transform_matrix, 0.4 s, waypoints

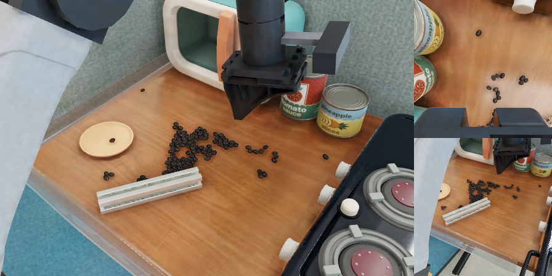R 439 27 47, 4 -15 -99, -97 -26 0, 4. Camera 51 -240 393, 58 49 -65, 64 -77 -1
matrix: 0.259 -0.965 0.037 0.439 -0.953 -0.261 -0.150 0.027 0.154 0.004 -0.988 0.047; gripper: 0.004

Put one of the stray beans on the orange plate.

matrix: 0.623 -0.777 0.096 0.335 -0.768 -0.630 -0.118 0.134 0.152 0.000 -0.988 0.050; gripper: 0.000
